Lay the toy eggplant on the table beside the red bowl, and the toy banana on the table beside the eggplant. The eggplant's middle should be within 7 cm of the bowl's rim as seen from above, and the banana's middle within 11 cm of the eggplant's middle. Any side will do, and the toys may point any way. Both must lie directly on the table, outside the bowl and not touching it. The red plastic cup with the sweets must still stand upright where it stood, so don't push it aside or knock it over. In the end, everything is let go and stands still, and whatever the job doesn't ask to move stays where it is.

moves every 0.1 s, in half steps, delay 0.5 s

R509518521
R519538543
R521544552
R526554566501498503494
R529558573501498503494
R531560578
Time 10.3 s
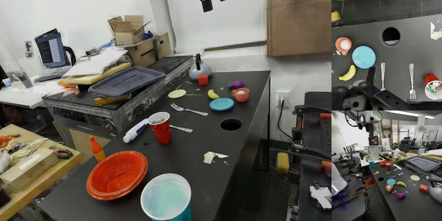C528 R531511390511599505438510423088e630427331

R525546561
R525546561501496503500
R525550565
R530556575501496503500
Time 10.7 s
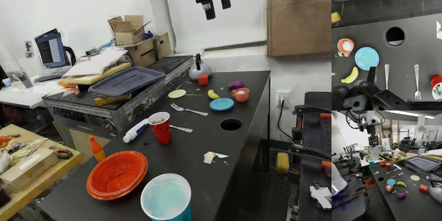C528 R534517396510599504437510423084e629427333

R527546562
R527548564501498503494
R526550566501498503494
R531558574
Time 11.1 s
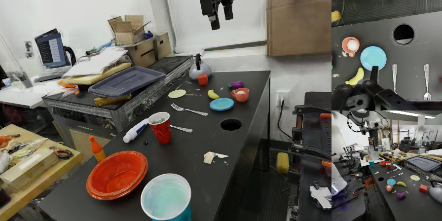C528 R537525405509600503436508423082e626426336

R525546561
R526548563501496503500
R526550566
R530556575
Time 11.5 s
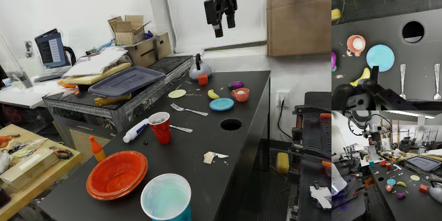C528 R541532413508600502436507424078e623426339

R525546561
R527550562501496503494
R525552565501496503494
R527556576500498504495
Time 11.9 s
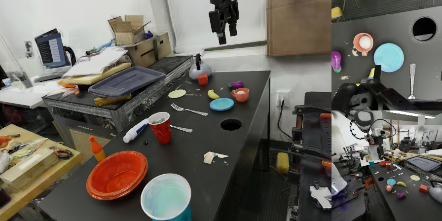C528 R545540421507600502435506424075e619426343

R521544563
R519546567
R517548570
R519554578500498504500
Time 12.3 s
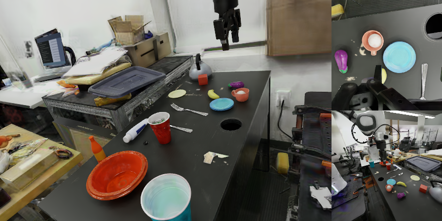C528 R548547429506600502436505424072e615426349

R516544565
R518548568500498504494
R518550573500498504494
R520554581500498504495
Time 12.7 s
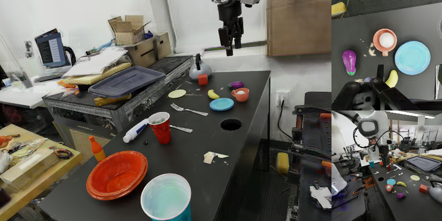C528 R553555437505600501436504424069e610427355

R518544568
R519548571
R517550575498498503500
R519552578
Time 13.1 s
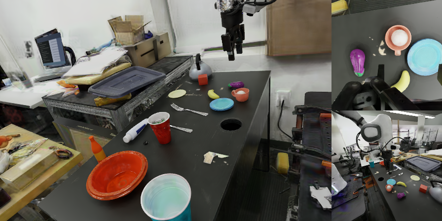C528 R556562445504600501435503424066e605429361

R517546570
R516542565
R509536556
R506530550
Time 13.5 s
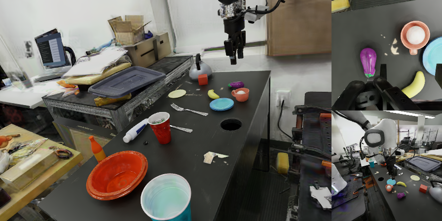C528 R560569453503600500435502424063e600432368

R504524544501498505500
R503520539
R501516533
R501514531
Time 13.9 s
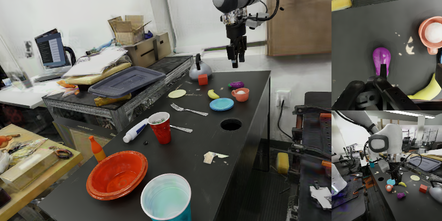C528 R563576461503600499435501424063e596437376

R499512530
R499512530
R498512527
R498508524
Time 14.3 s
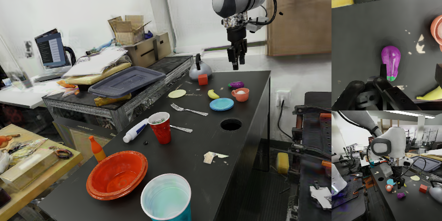C528 R565580465502600499435501424063e594440380

R496506519
R495502516
R494500515
R494498515
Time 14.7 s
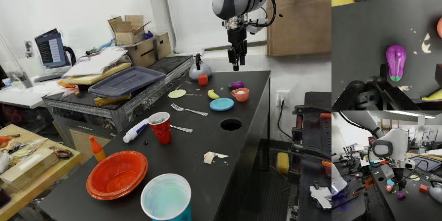C528 R566582468502600499435501424063e593441382

R495498513
R497500512
R499502509
R500502504
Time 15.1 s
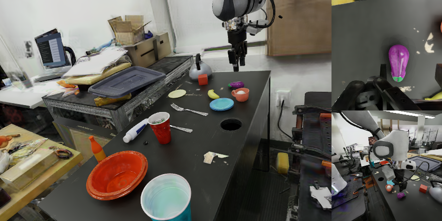C528 R566583469502600499435501424063e592442383

hold
hold
hold
hold
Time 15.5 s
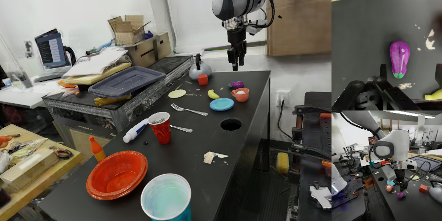C528 R565582470500600500436500424063e593442383

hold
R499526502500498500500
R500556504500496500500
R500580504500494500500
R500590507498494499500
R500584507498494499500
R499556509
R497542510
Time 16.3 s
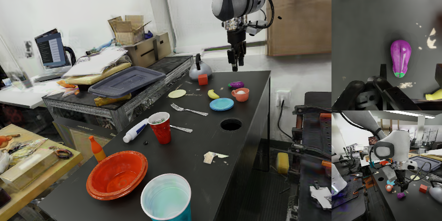C528 R565584471500600500436500423063e592443385

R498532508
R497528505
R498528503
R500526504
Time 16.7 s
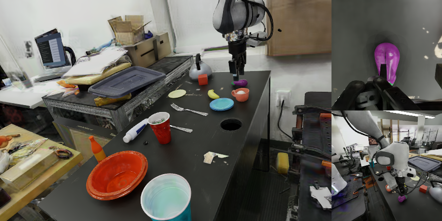C528 R565596470500600499438500421063e590449390

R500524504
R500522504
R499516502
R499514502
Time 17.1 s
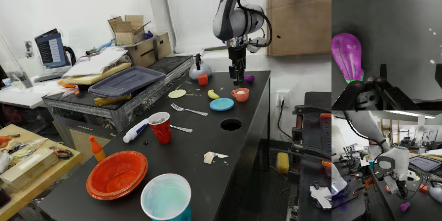C528 R565601471500600499439500421063e588452393

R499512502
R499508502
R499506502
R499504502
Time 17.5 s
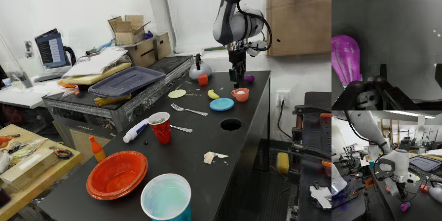C528 R565604471500600499439500421063e587454395

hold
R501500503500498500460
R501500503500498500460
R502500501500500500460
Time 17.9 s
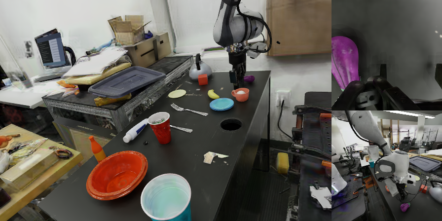C528 R565606471500600499439500421063e587455396

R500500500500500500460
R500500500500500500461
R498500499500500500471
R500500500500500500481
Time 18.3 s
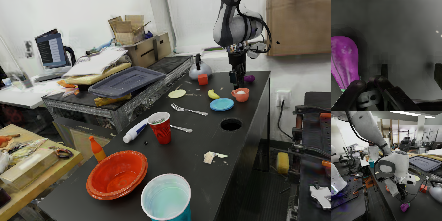C528 R565606471500600499439500421055e587456396

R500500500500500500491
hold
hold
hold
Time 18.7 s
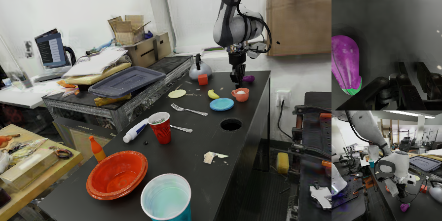C528 R565606471500600499439500421015e587456396

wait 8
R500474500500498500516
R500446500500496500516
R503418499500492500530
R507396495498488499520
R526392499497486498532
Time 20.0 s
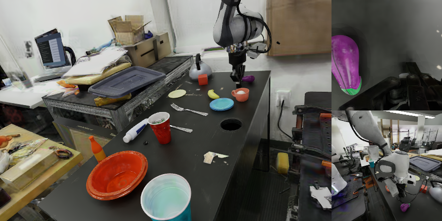C528 R565606471500600499439500421000e587456396

R545398503498484496526
R567424511498482496533
R581450519498482496524
R588482523496482495527
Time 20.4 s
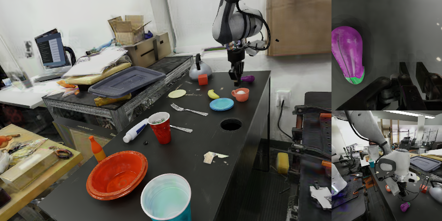C528 R564602473499600501440500420020e588454395

R588506528496484495517
R568536523496486495510
R545556519495490497500
R523560511495494497500
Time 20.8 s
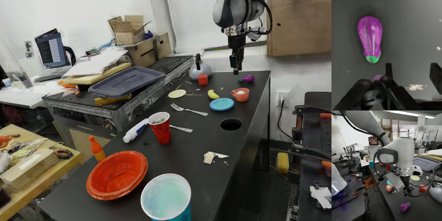C528 R568589478498600502447501415056e593448391

R507562508
R498554508
R494546506
R495538504
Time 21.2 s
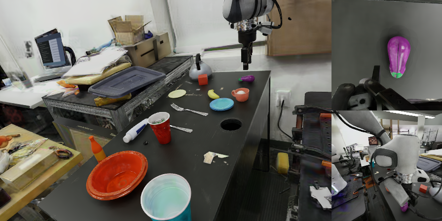C528 R580590482499600501452501412078e597448393

R497524505
R498518503
R498516503
R498518503
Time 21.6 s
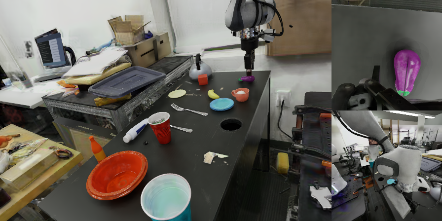C528 R583598483500600499454499411078e597453398

R498518503
R498518503
R498518503
R496512502
